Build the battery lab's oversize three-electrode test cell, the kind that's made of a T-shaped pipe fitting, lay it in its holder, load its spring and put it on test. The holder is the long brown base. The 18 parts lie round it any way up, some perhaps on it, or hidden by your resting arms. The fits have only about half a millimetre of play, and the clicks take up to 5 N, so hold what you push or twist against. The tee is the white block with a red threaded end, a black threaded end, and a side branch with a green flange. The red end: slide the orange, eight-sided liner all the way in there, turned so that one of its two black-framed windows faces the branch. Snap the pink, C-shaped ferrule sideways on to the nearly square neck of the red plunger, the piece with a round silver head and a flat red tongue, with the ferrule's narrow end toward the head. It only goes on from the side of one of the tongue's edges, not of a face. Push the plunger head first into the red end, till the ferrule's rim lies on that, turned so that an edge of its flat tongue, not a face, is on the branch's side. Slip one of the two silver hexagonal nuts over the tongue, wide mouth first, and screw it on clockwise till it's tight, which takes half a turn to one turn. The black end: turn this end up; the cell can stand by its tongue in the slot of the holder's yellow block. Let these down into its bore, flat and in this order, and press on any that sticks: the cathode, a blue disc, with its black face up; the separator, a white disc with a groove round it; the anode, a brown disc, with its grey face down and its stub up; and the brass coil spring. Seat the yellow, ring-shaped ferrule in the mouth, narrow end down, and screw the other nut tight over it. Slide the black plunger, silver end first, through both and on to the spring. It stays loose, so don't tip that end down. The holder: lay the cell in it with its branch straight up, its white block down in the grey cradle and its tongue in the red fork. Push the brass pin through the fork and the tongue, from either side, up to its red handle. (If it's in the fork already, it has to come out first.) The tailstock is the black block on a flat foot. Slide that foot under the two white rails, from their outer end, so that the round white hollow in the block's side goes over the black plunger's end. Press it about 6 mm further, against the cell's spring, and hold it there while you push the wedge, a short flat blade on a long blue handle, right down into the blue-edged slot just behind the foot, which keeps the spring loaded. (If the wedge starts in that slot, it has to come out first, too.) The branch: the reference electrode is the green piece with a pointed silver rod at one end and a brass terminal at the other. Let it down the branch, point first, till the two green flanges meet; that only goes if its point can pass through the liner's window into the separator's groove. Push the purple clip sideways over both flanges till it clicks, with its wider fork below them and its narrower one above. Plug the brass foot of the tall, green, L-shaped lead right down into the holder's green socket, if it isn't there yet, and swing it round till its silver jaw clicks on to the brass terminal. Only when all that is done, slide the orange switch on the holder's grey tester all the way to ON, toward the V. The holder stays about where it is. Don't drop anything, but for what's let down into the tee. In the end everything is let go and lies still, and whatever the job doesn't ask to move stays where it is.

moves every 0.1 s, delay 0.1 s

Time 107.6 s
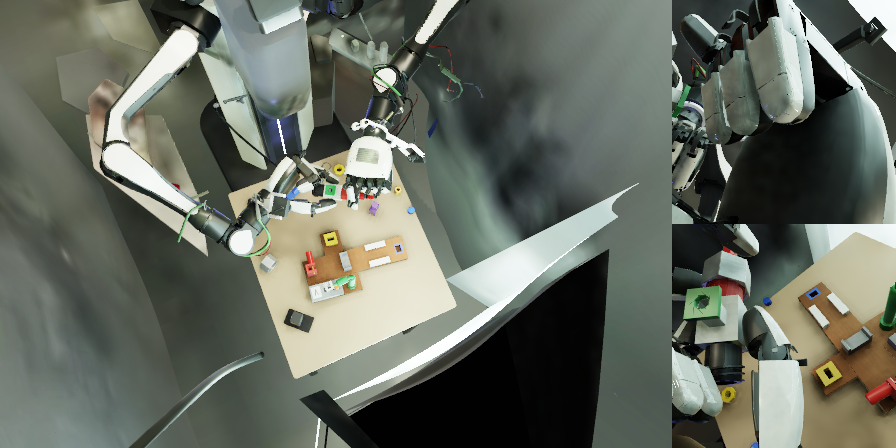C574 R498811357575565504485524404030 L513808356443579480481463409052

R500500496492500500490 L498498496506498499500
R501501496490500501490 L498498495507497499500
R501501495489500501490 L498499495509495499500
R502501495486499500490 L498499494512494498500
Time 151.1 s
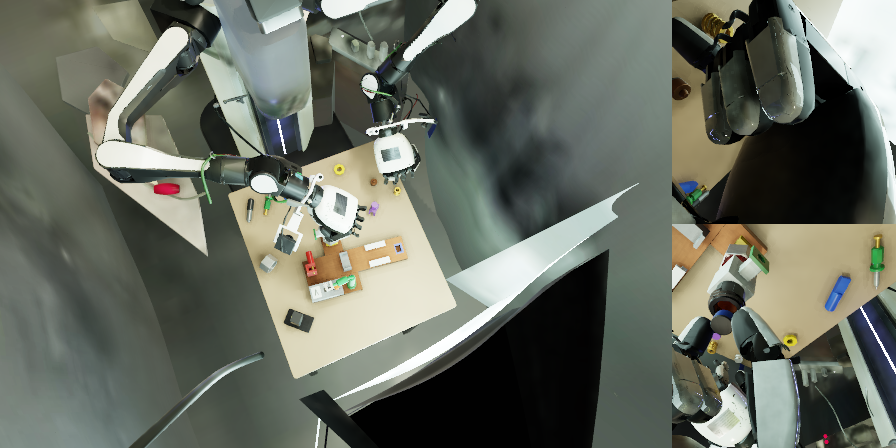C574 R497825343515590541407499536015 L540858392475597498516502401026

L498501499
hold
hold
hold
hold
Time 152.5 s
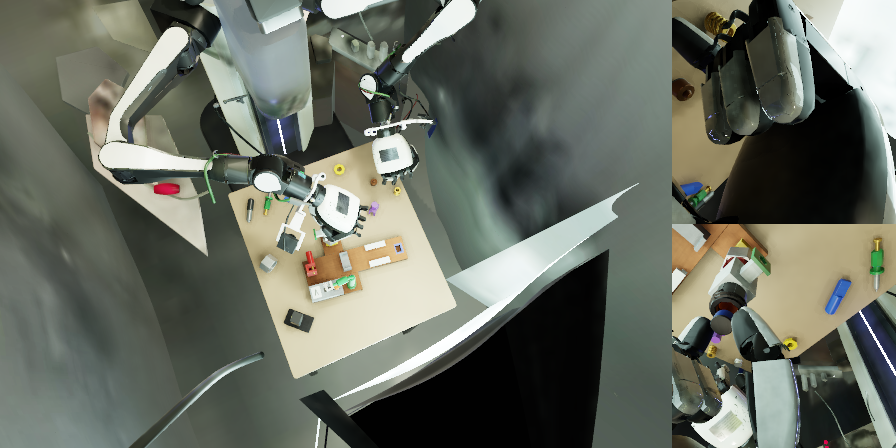C574 R498826343513591539407498536015 L540859392476597498515502401026

R499503499
hold
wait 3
R498502500501500501500
R498504500502500503500
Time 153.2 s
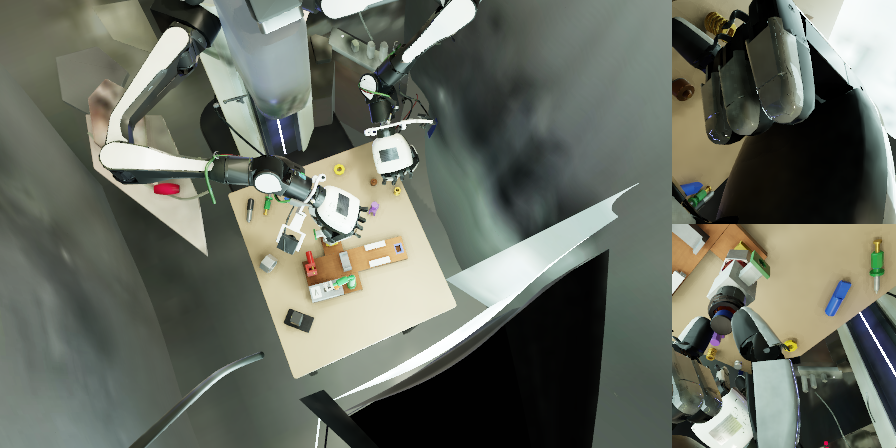C574 R498826342513591539407498536015 L540859392476597498515502401026

R498503499499501503500
R498504498495501504500
R498504500490500505500
R500503503488499506500
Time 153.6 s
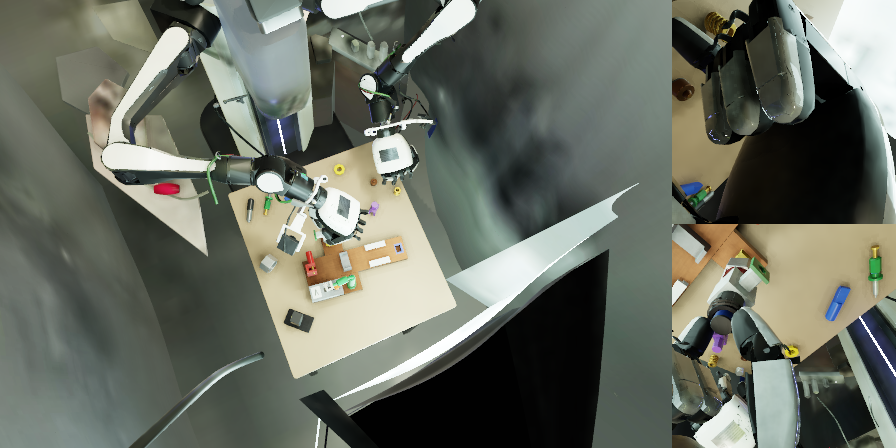C574 R497827341511593535407496538015 L540859392476597498515502401026

R499503505486498507500
R500503505486499507500
R500504506492499504500
R500504506
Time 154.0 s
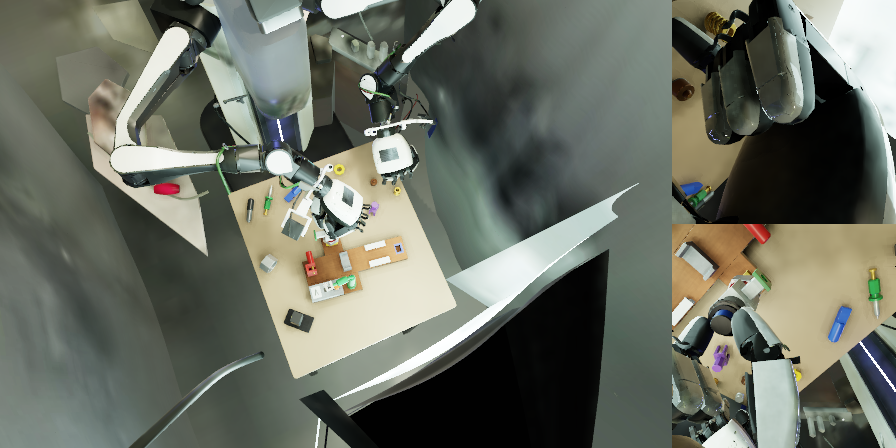C574 R498827341504598517407497537015 L540859392476597498515502401026

R499504504
R498504502
R498503502
R498503502
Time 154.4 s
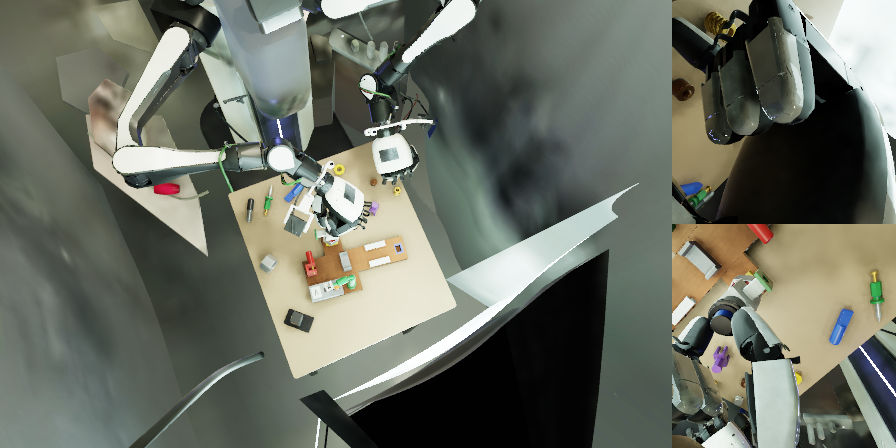C574 R498827342503599515407497536015 L540859392476597498515502401026

R498504502
R498503502
R499503502
R499503502
R499503501501501501519
R498503501501501501519
R498503501501500501512
R498502501501500501509
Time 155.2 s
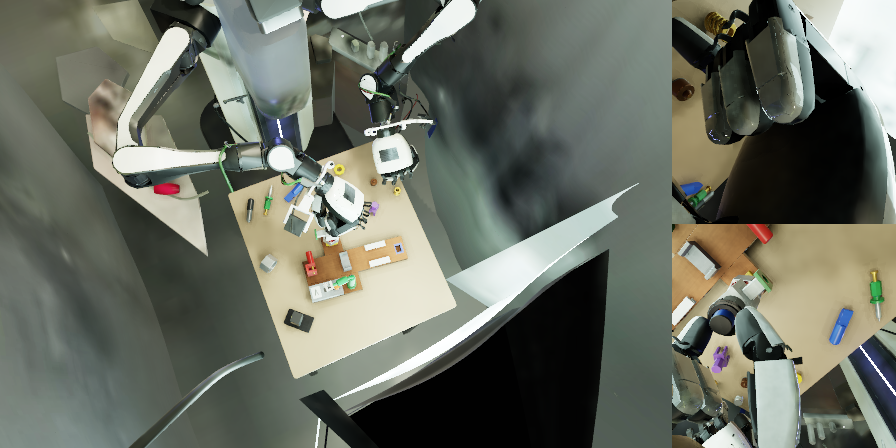C574 R498827342503599515407497536020 L540859392476597498515502401026

R498502501501501501507
R499502501501501500506
R499502501501501500506
R498502501501500501505
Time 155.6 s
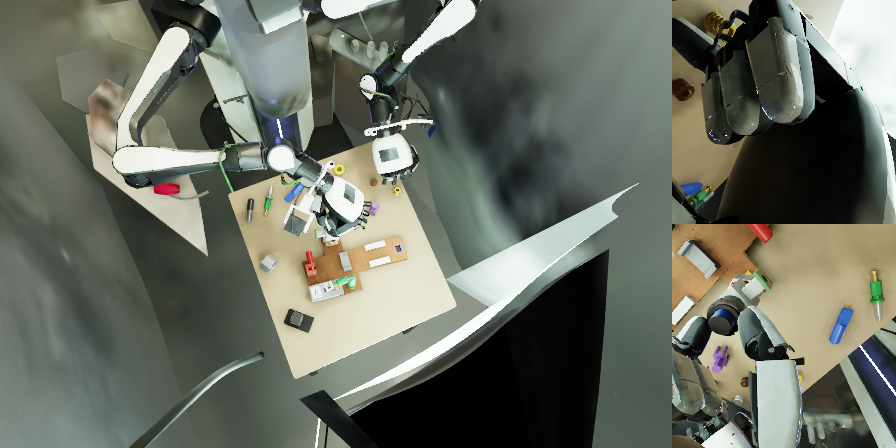C574 R498827342503599516407497537023 L540859392476597498515502401026

R498502501500500501505
R498502501501500501505
R498502501501501501505
R499502500501501501505
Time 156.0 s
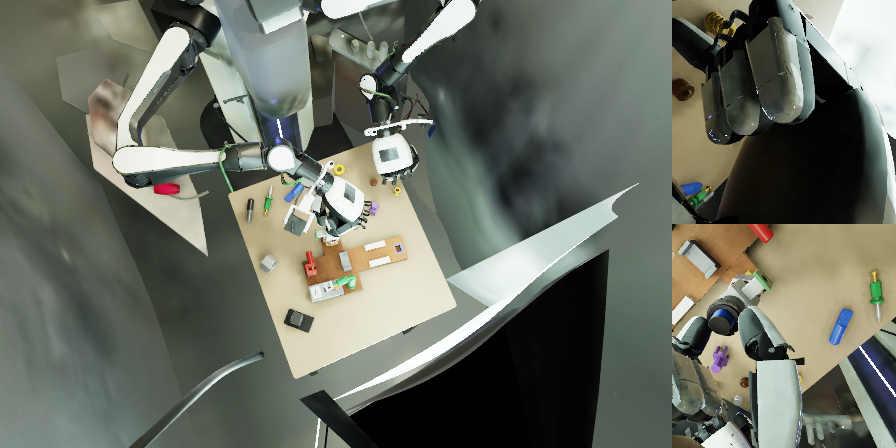C574 R498827342503599516407497536023 L540859392476597498515502401026

R499502501501501501505
R498502501500501501505
R498502501501500500505
R498502500501500501505
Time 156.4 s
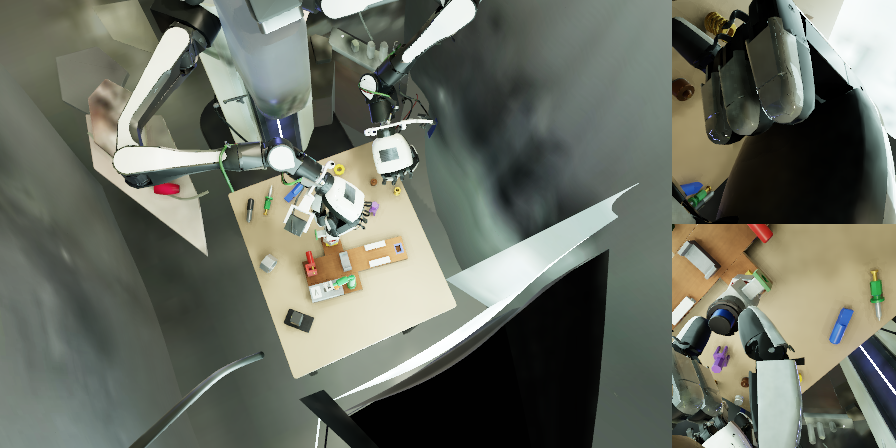C574 R498827342503599516407497537023 L540859392476597498515502401026

R498502500500500501505
R499502501501501500505
R499502501501501500505
R498502501501500501505
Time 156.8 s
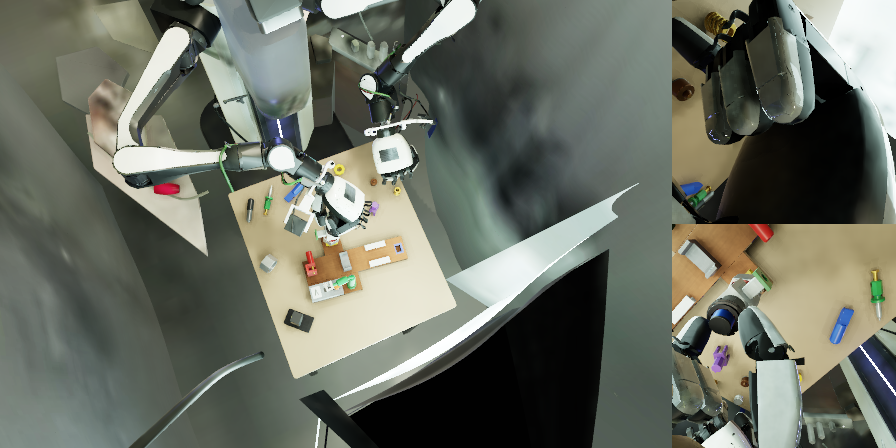C574 R498827342503599516407497536023 L540859392476597498515502401026

R498502501500500501505
R499502501501500501505
R499502501501500501505
R499501501501501501505
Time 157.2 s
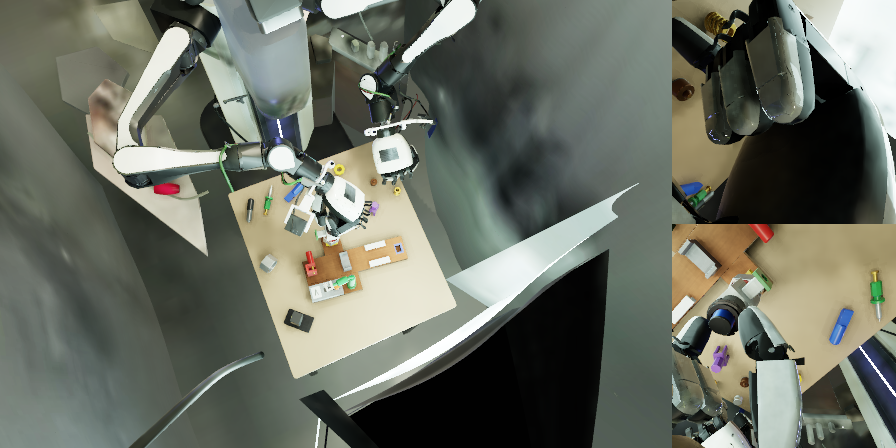C574 R498827342503599515407497536023 L540859392476597498515502401026

R499500502501501500505
R498500501501501500483
R498500500500501501483
R499500500500500501491
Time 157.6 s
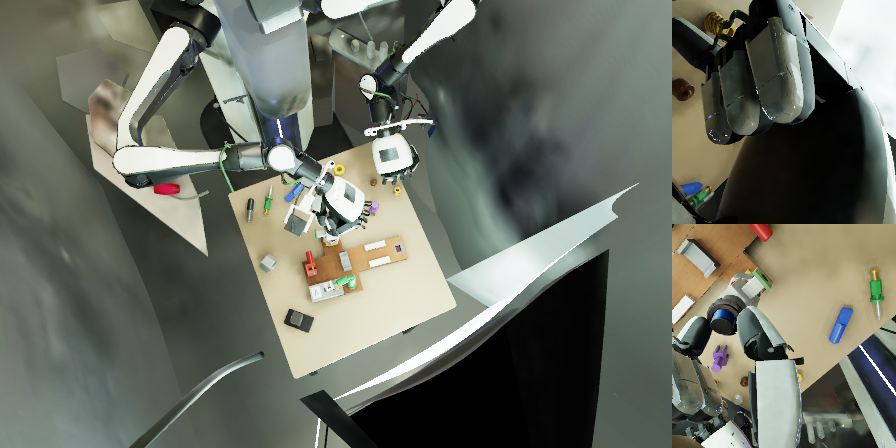C574 R498827342503599516407497537020 L540859392476597498515502401026

R499500500500500500495
R499500500500500500495
R500500500500500500495
R500500500500500500504
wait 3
R500499500503500502500
R501499500505500503500
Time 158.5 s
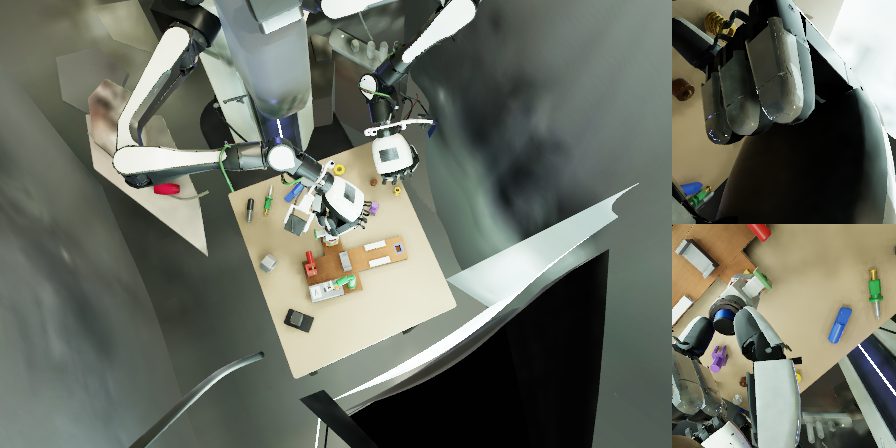C574 R498827342502599517407496536017 L540859392476597498515502401026

R501499499510501499500
R500499499513501496500
R499499498515502494500
R498499495514503494500
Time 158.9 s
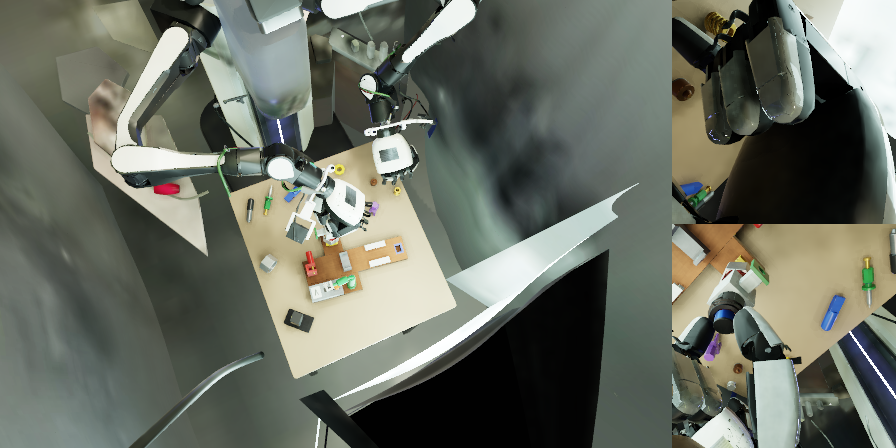C574 R498827343503595530406492534016 L540859392476597498515502401026

R498500494509502496500
R498501494503502499500
R498501495
R498501497
